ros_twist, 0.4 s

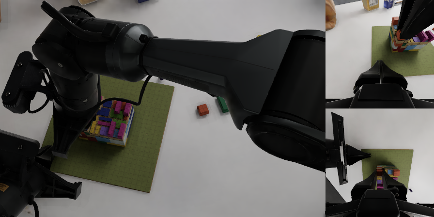R 290 67 69, 2 13 -99, 88 -47 -4, 14. L 271 132 13, 62 -40 -68, -54 -84 0, 0. Camera 8 -3 688, 39 -9 -92, -27 -96 -2

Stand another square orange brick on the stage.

right_twist: {linear: {x: -0.006, y: 0.005, z: 0.000}, angular: {x: 0.00, y: 0.00, z: 0.00}}
right_gripper: {position: 0.000}
left_twist: {linear: {x: 0.002, y: 0.001, z: 0.000}, angular: {x: 0.00, y: 0.00, z: 0.00}}
left_gripper: {position: 0.000}
